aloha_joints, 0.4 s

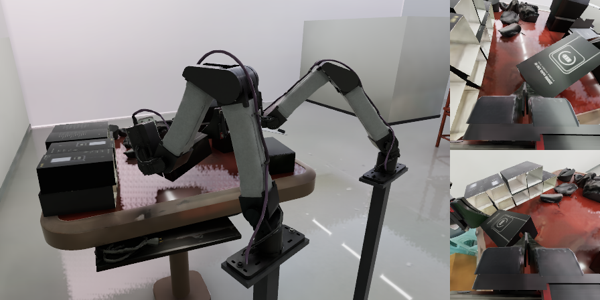R joints 46 128 84 39 4 10, 449 144 133, 74 67 -10, 65 -74 -18, 0. L joints 21 104 42 42 50 4, 433 335 88, 83 -51 -21, -48 -86 19, 0. Camera -371 769 469, 70 -62 -36, -67 -74 -1
[0.360, 1.810, 0.734, 0.739, 0.879, 0.074, 0.00, 0.798, 2.237, 1.458, 0.677, 0.065, 0.181, 0.00]

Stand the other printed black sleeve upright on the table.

[0.248, 1.539, 0.813, 0.202, 0.747, 0.042, 0.00, 0.688, 2.010, 1.417, 0.160, 0.095, 0.354, 0.00]
